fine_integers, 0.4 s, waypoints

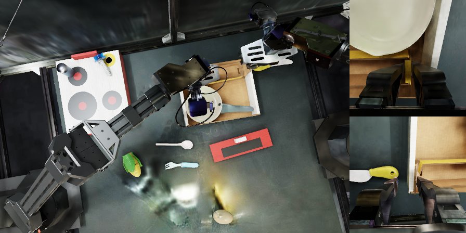R 293 -222 62, 0 7 -100, 0 100 7, 27. L 292 -22 19, 7 1 -100, 0 100 1, 7. Camera 131 54 767, 7 -2 -100, -19 -98 0
29264,-22246,6199,17,-31362,-1137,2709,29153,-2210,1942,-71,30714,118,713

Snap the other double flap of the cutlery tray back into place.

29236,-19866,5712,25,-31354,-1101,2750,29161,-2210,1936,-80,30719,109,0
